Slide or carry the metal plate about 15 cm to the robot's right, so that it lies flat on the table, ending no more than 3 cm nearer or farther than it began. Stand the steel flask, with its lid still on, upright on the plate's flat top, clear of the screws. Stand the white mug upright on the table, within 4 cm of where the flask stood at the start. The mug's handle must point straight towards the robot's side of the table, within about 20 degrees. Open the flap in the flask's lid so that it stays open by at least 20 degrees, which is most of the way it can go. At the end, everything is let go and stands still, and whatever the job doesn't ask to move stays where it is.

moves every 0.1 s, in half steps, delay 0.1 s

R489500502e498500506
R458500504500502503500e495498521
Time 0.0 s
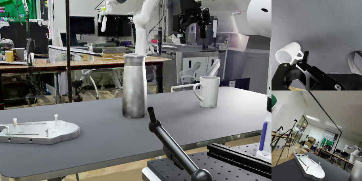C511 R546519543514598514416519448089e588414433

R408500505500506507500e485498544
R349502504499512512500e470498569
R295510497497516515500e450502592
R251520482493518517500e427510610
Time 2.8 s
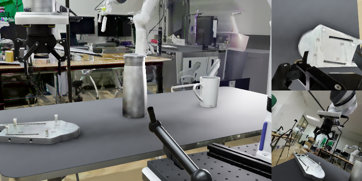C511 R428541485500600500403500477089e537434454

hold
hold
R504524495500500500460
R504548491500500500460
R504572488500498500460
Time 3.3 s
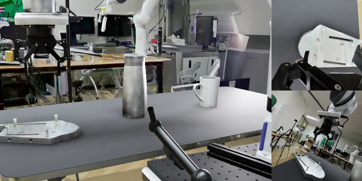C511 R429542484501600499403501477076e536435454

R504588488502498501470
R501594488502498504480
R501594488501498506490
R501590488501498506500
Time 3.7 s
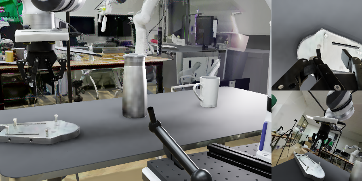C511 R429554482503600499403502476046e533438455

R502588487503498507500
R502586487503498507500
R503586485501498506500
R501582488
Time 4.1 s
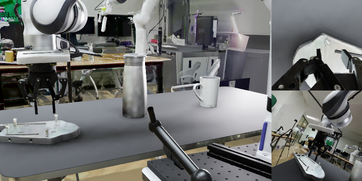C511 R430569480503600499403502475045e528443455

R500578493
R499564494503500507500
R496552495503500507500
R495530496501500506500
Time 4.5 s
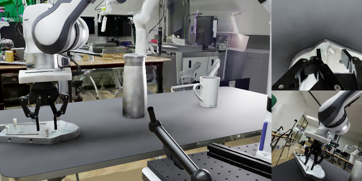C511 R430579480503600499403502475045e525447456

R495514496
R494502498501500506500
R493498500503500507500
R493498500503500507460
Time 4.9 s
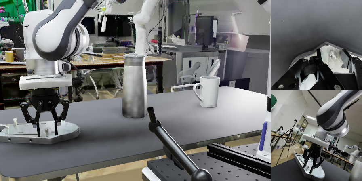C511 R430582480502600499403502475045e524449456

R497498498502500504460
R502500497500500503460
R505502496502500501468
R507500497500500500478
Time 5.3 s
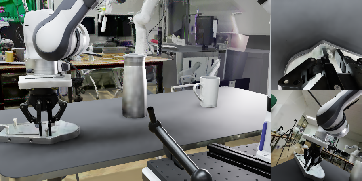C511 R430582480500600500403500475013e524449456

R502498497500500500488
R502498497500500500488
R502498497500500500488
R502498497
R504498498
R504498498
R504498498
R504486498498500499490
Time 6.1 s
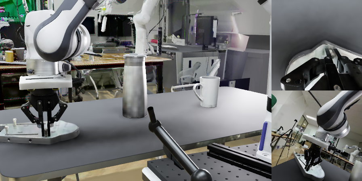C511 R430582480500600500403500475013e524448456

R502474497494500498490
R507460497484500495490
R511444498475500494490
R521442505474500491490
R526440512477498494490
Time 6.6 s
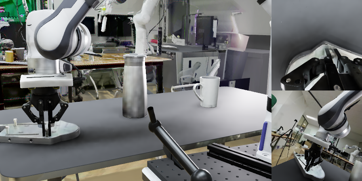C511 R431581479501600495403500476013e525448458

R541446522484498495490
R558454529490498497490
R575458537492498497490
R585458539494500498490
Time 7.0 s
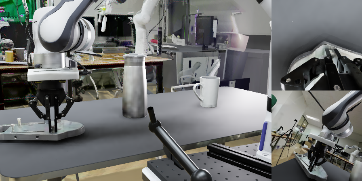C511 R436579481503599490403501476013e527446461

R585458542494500501490
R584456544
R582456544
R582456544
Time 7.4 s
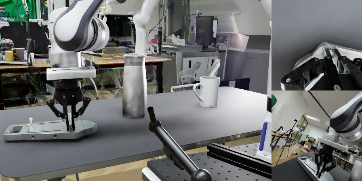C511 R448580486505599489403502475013e532441463

R579456545
R578456546
R555456537
R549456535
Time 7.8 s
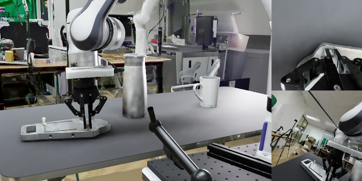C511 R460580491506599488403503475013e538437464

R541456535
R539456535498500506490
R527456532498500506490
R522460531501502506490
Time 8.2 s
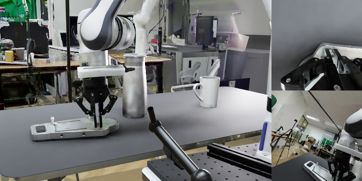C511 R468579494506599488403503475013e541434464

R518464530503502507490
R514466528504500508490
R508470526507500507490
R504474525510500507490
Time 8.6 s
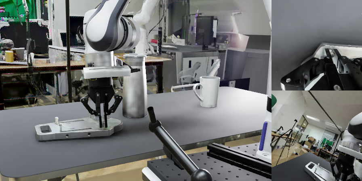C511 R470580495505599489403502475013e542433464

R500476524513500507490
R497478525515500506490
R497480525515500506490
R495480524512500504490
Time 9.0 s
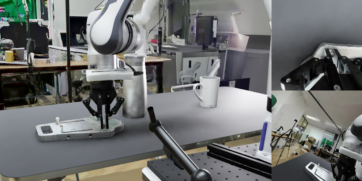C511 R471581495502600493403501475013e543432463

R495480524508500503490
R495480524
R495480524
R495480524
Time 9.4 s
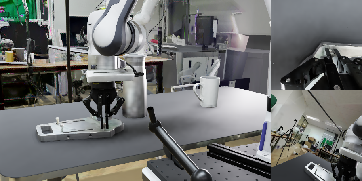C511 R471581495501600496403500475013e543432462

R495480524
R496480522
R495480521
R493480517
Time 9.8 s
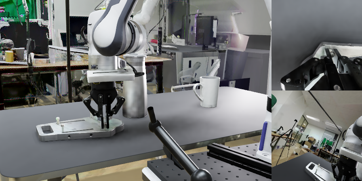C511 R471581496502600497403501475013e543432462

R492482511
R492484504
R491490499
R494494495
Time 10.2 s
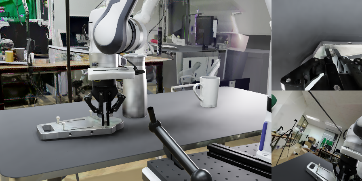C511 R471579498501600498403500476013e543431462

R494496495
R495498494
R496500495
R497500493
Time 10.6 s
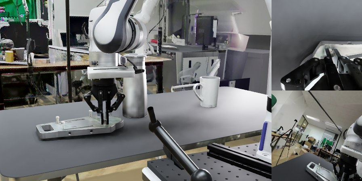C511 R470578498500600498403500476013e544431462

R497502493
R497502493
R497512493
R499522494
R499522494498500499523
R501522496498500499523
R501522496498500499522
R508528496498502496513
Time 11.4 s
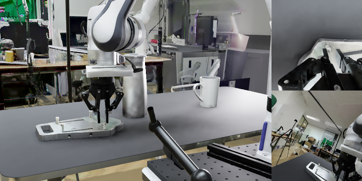C511 R469577498499600498403499475027e544431461

R518538496496502495500
R524542495497502493500
R521540498498502496500
R516534499
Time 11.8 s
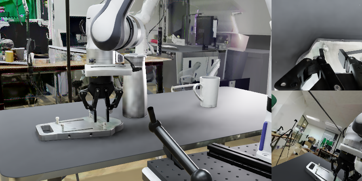C511 R469577498500600498403499474035e544431461

R508522503
R501510506
R497500508
R495496506
